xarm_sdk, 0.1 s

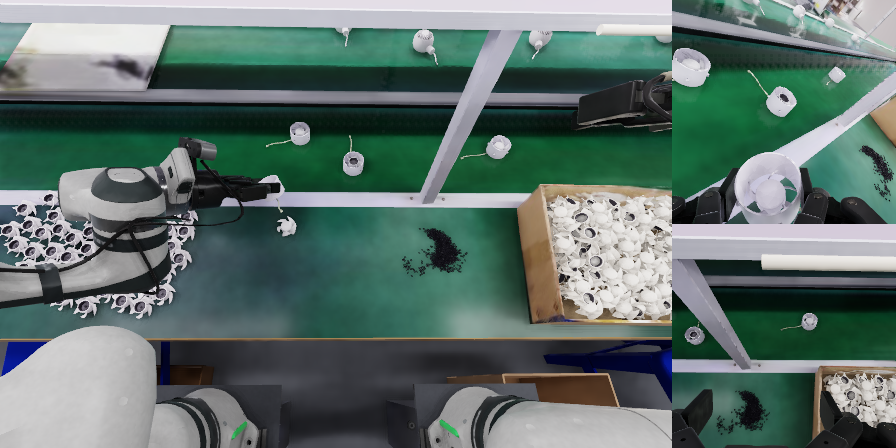R 353 -305 415, 52 -1 -86, -2 -100 -1, 89. L 467 155 85, 36 -80 -48, -57 -60 56, 53. Camera 76 27 720, 43 -2 -90, -1 -100 2
right.set_servo_cartesian([352.5, -304.5, 415.4, -179.7, -31.1, -1.4])
right.set_gripper_position(850)
left.set_servo_cartesian([466.6, 155.4, 85.3, 130.8, -42.5, -5.7])
left.set_gripper_position(505)

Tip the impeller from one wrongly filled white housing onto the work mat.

right.set_servo_cartesian([352.5, -304.6, 415.5, -179.7, -31.1, -1.4])
left.set_servo_cartesian([507.4, 188.2, 76.1, 141.0, -47.7, -13.0])
left.set_gripper_position(125)
